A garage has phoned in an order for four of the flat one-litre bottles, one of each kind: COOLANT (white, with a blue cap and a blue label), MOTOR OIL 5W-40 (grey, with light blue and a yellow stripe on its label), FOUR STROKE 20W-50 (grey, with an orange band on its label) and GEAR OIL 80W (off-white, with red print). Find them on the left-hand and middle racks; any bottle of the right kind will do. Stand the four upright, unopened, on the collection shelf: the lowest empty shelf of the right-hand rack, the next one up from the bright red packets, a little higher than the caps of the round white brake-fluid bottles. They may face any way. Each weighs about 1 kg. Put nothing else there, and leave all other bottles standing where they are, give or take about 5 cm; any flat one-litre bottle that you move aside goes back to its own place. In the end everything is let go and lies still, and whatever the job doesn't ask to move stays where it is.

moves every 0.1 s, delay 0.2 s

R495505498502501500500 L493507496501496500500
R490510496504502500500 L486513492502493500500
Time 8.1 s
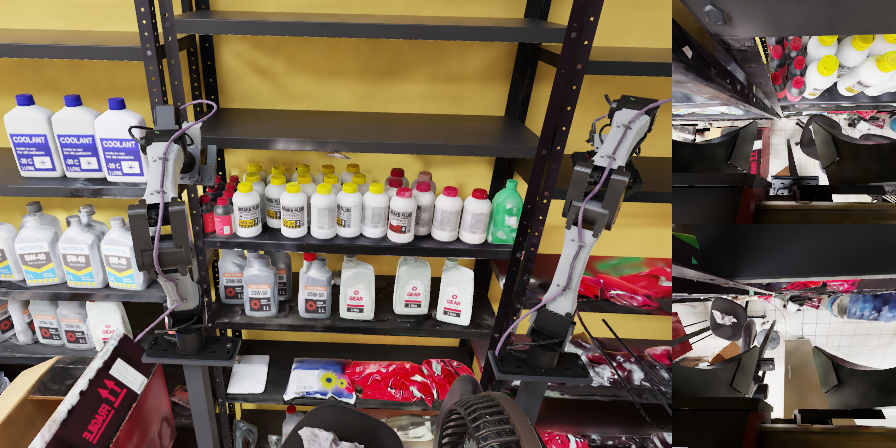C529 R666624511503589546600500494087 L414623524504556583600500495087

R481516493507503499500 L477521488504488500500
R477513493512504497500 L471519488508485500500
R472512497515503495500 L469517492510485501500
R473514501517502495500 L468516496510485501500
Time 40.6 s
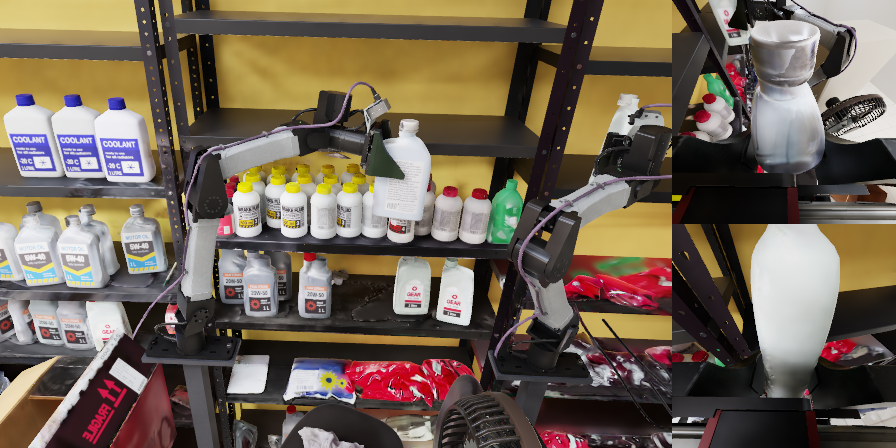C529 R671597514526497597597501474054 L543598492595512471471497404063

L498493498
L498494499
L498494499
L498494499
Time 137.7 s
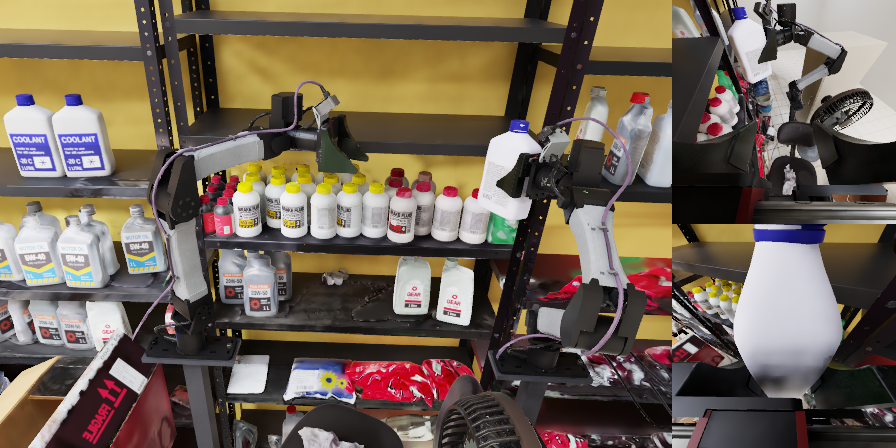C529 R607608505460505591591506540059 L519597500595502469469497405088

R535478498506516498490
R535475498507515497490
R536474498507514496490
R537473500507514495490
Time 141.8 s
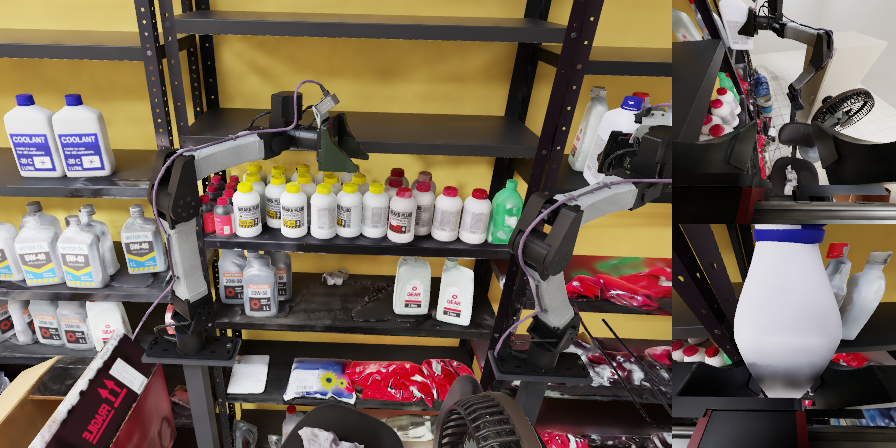C529 R669595516511491599599500489059 L519596500595502469469499405088

R510488531504504495490
R509485530505505494490
R508481530506504493490
R507478529506504492490
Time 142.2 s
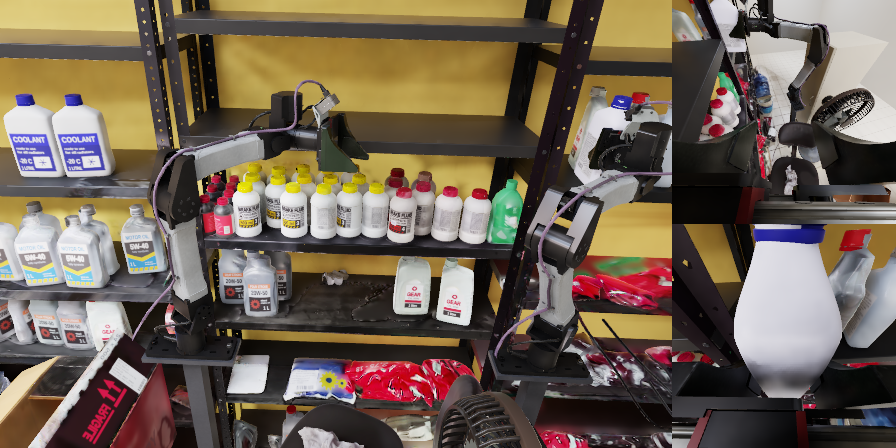C529 R670597527509494599600503491059 L519596500595502469469498405088

R506475529506503491490
R505473529506503491490
R504472529505503491490
R503472529505502492490
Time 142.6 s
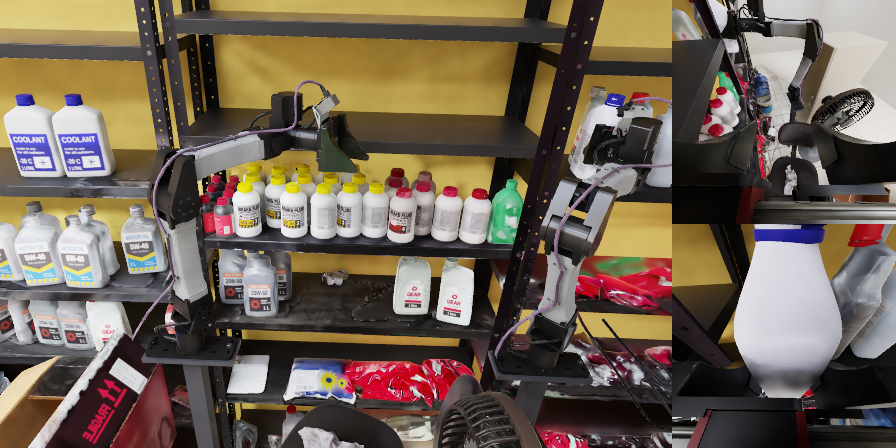C529 R673598538511495599599503489059 L519597500595502469469498405088

R502474528504502493490
R502479528503502495490
R502484528502502496490
R500495521502501496490
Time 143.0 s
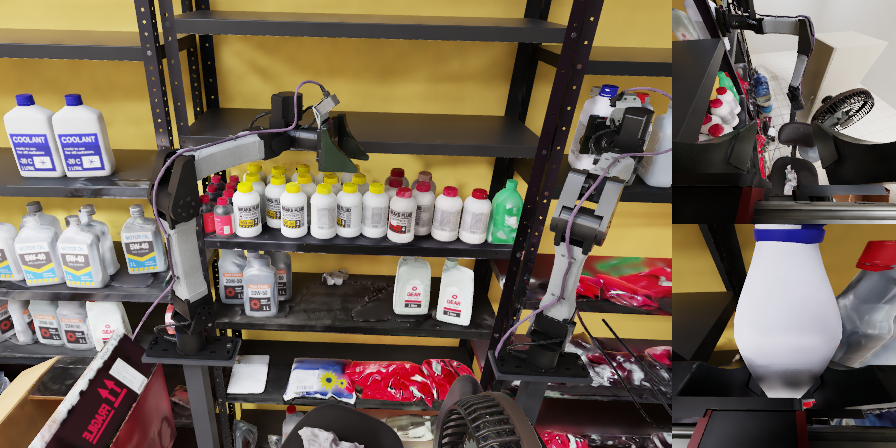C529 R675595548512494599599499488059 L519597500595502469469498405088

R499503513502501496490
R498508506501501497490
R499513505500501499490
R499520505498500500490
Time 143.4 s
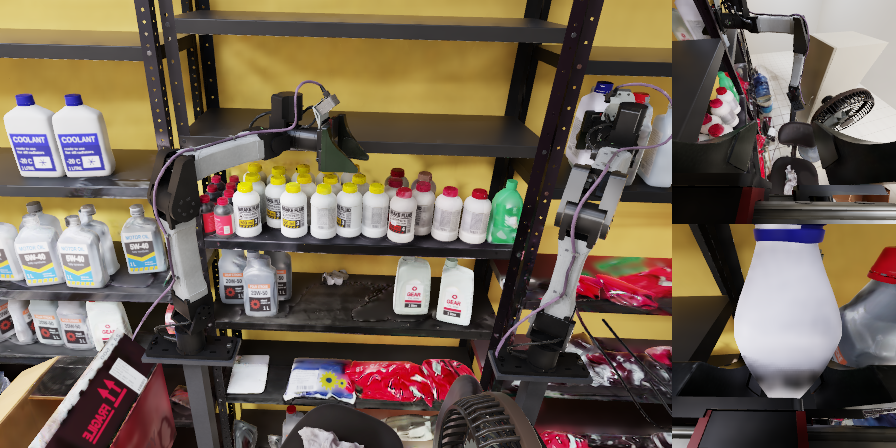C529 R675594554512495599599498488059 L519597500595502469469498405088

R499527505496500501490
R500535505494500503490
R499541505492500504490
R499541505492500505490
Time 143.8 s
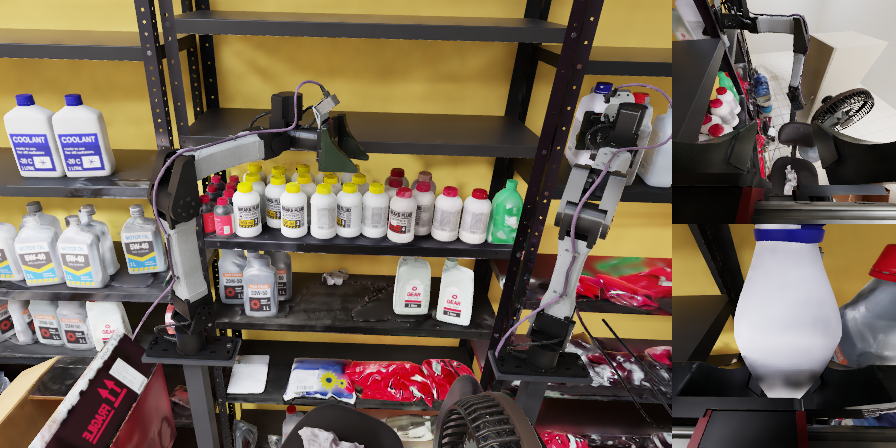C529 R675595555512496599599498487059 L519597500595502469469498405088

R497539503492500505490
R496535502493499504490
R494529501494499503490
R493525501495498503490
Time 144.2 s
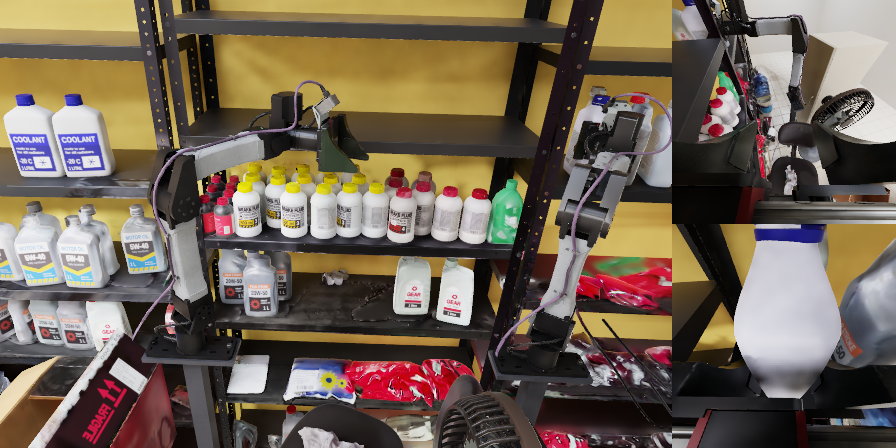C529 R677604555514503599599502486059 L519597500595502469469498405088

R493528501495498503490
R494531501494498504490
R494534501493498504490
R494536501493498505490
R494536501493498505490
R494536501493498505490
R494536501492498505490
R494536501492498505490
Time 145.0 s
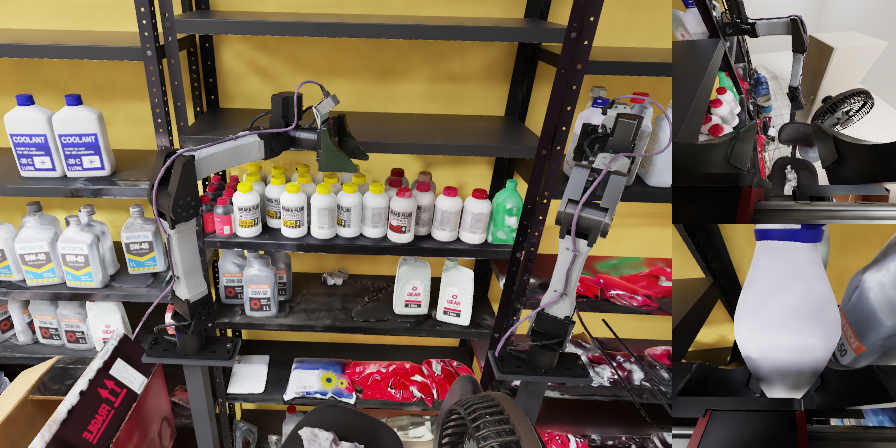C529 R677605556514504599599502486059 L519597500595502469469498405088

R493535501492498505490
R494535501492499506490
R494534501491499506490
R495534501491499507490
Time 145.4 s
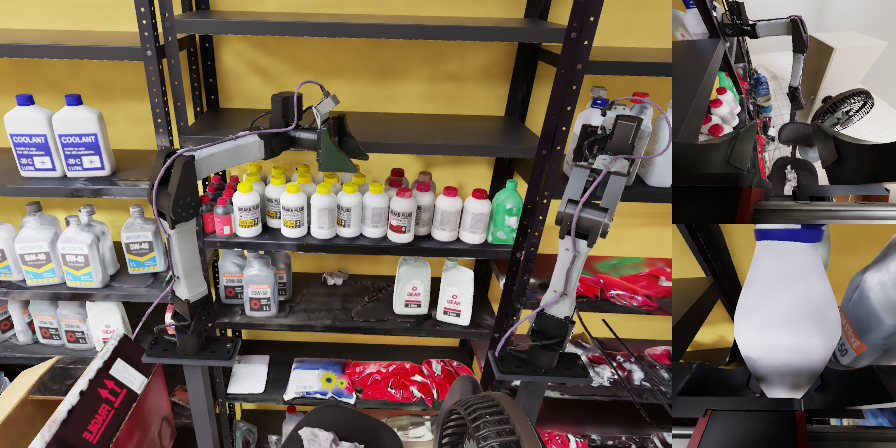C529 R677605556514502599599501486059 L519597500595502469469498405088

R495534501491499507490
R495533501490499507490
R495533502490499507490
R495533502490499508490
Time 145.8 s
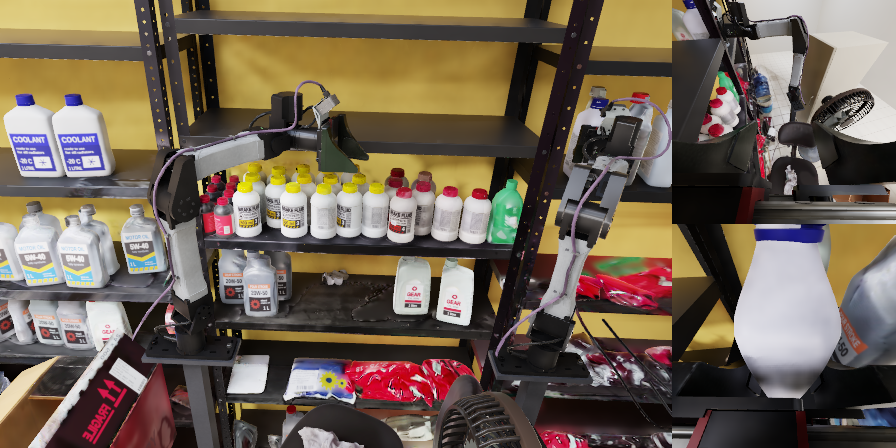C529 R676605555514501599599500486059 L519597500595502469469498405088

R494541498487499510529
R494549495484499511529
R494549495484499511526
R495551494484499512500
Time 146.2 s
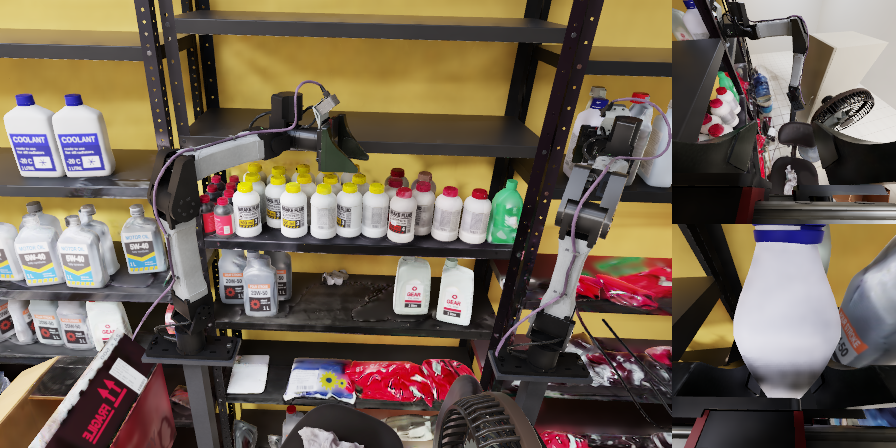C529 R676605556514501599599500486073 L519597500595502469469498405088

R493551484484499513500
R491551473484499514500
R487550461485499514500
R487547453485499515500
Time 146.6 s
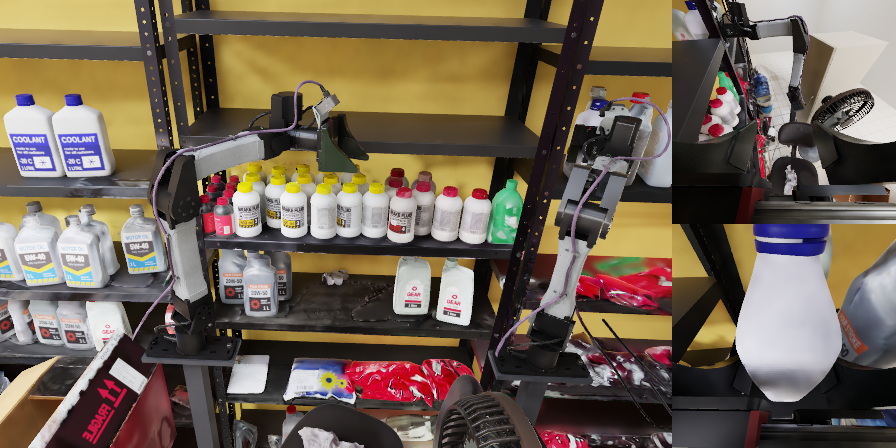C529 R676605555514500599599499486086 L519597500595502469469498405088

R488549465485498515500
R488552469484496517500
R487559473483496519500
R489563471482496520500
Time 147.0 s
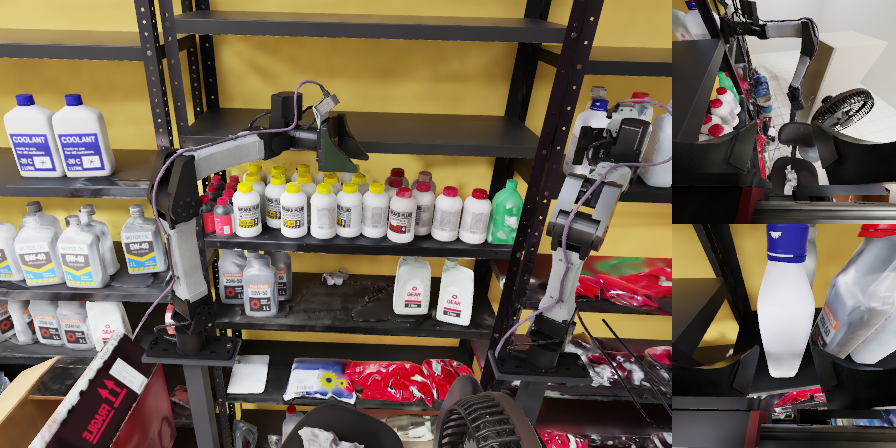C529 R674601543516496599599497484086 L519596500595502469469498405088

R488560477483496520500
R487559481483496520500
R488562483482496522500
R489563483482496522500
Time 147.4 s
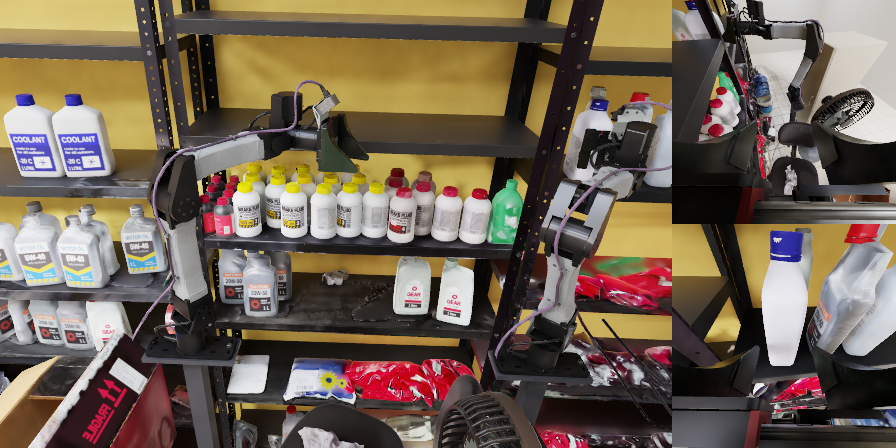C529 R674601536516495599599495484086 L519596500595502469469498405088

R490562484482497522500
R489562485483497523500
R490562486483497523500
R491563486483497523500
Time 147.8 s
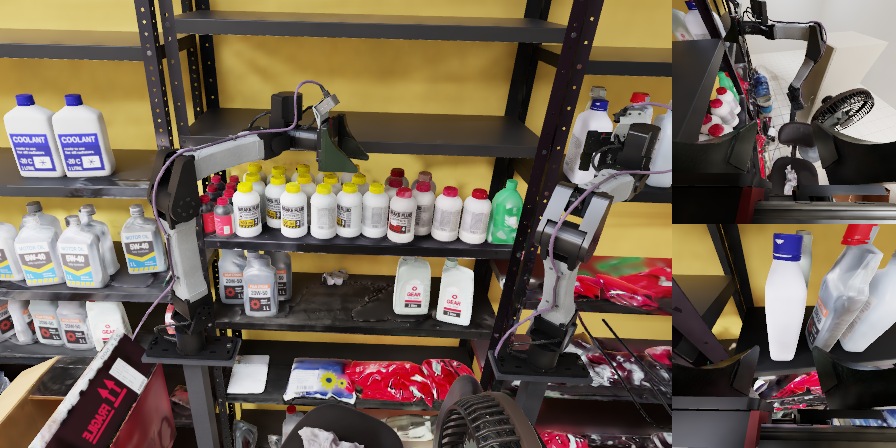C529 R673600532516495599599495484086 L519596500595502469469498405088

R491562487483497523500
R491562490482497524500
R491561493483497524500
R492561495483497524500
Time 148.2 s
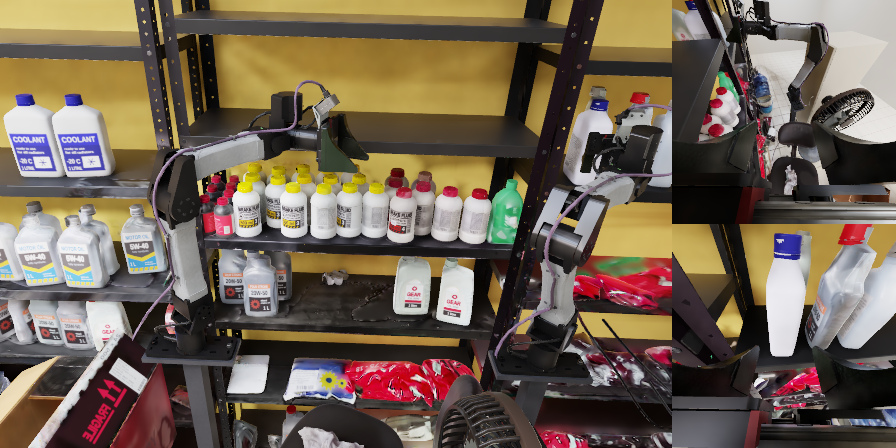C529 R673600529516494599599495484086 L519596500595502469469498405088

R492561495483497523500
R493561495483497523500
R493561495483497523500
R493556495484498522500
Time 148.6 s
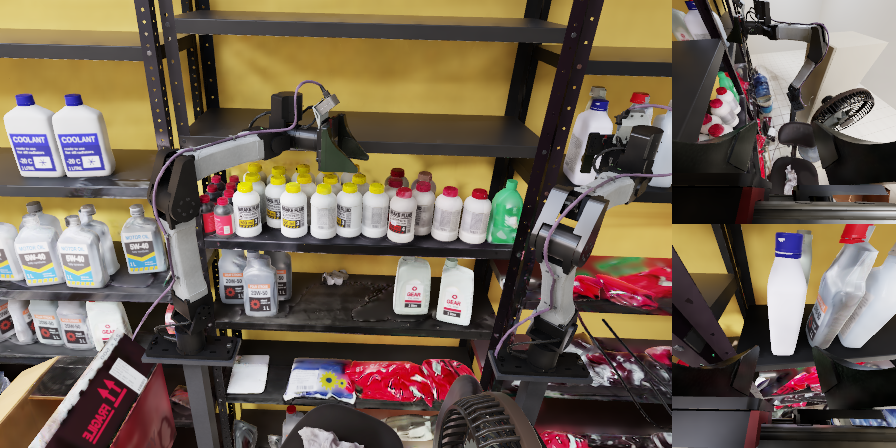C529 R672601529515495599599495485086 L519596500595502469469498405088

R493548496485498520500
R494539496487499516500
R496533497489500514500
R497528498491500511500
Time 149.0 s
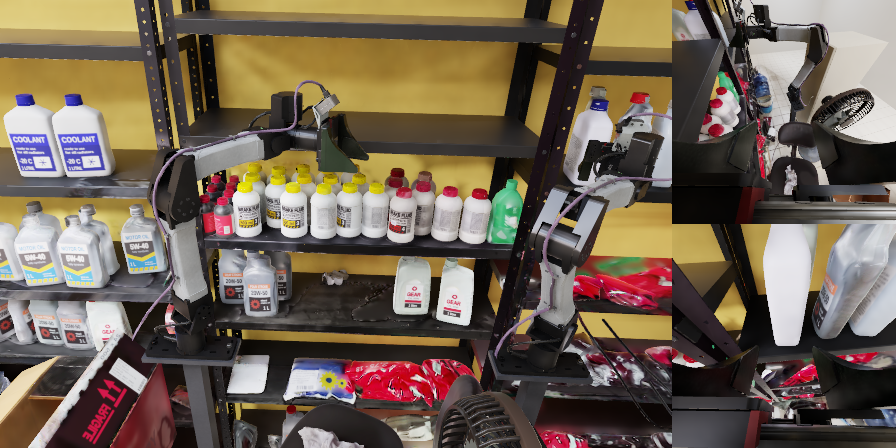C529 R671608528513503599599503487086 L519596500595502469469498405088

R498523498493500509500
R498518498494500507500
R498513498495500505500
R499508499497500503500
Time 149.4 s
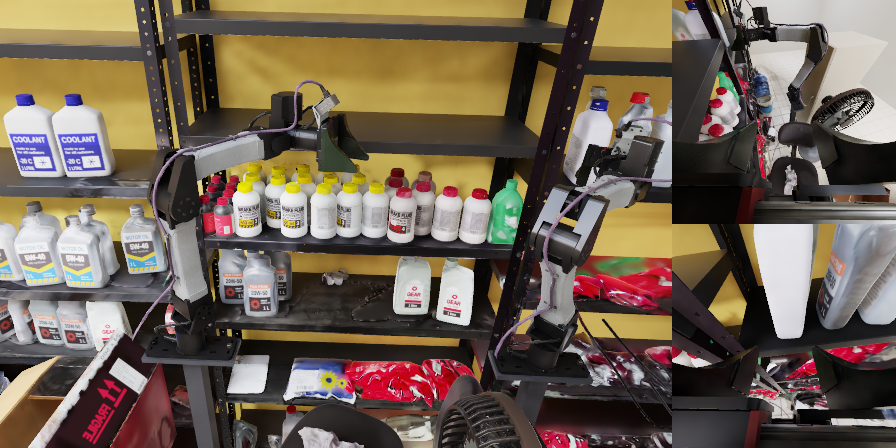C529 R671613528512509599599509487086 L519596500595502469469498405088

R499503499
hold
R500498500
R501497500
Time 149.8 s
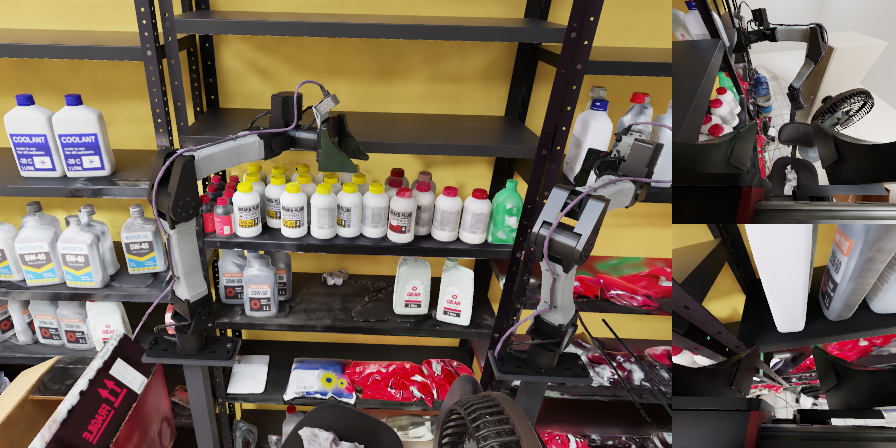C529 R670616527512514598598513487086 L519596500595502469469498405088

R501497500
R501497500
R500497500
R500497500
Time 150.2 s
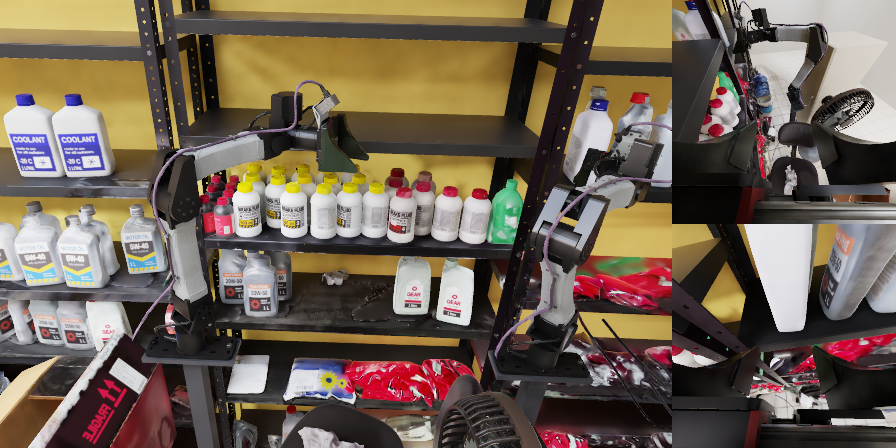C529 R670616527512514598598513486086 L519596500595502469469498405088

R500497500
R500497500
R500497500
R500497500
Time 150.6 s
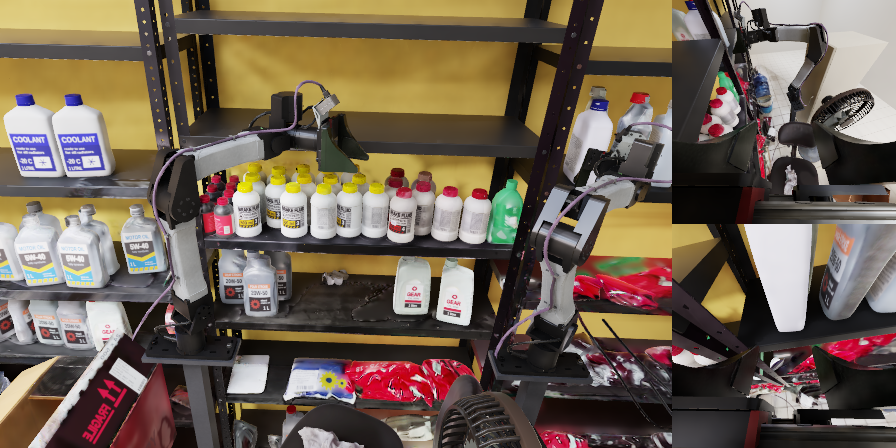C529 R670616527512514598598513486086 L519596500595502469469498405088

R500497500
R500497500
R500497500
R500497500
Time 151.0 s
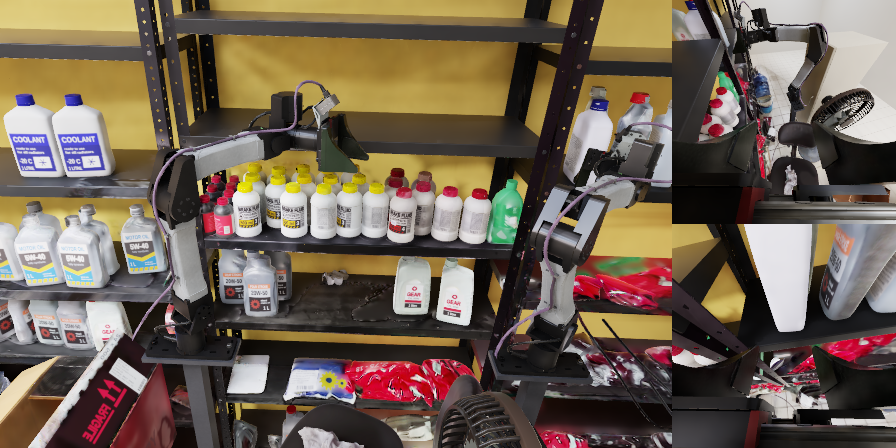C529 R670616527512514598598513486086 L519596500595502469469498405088

R500497500
R500497500
R500498500
R500498500
done
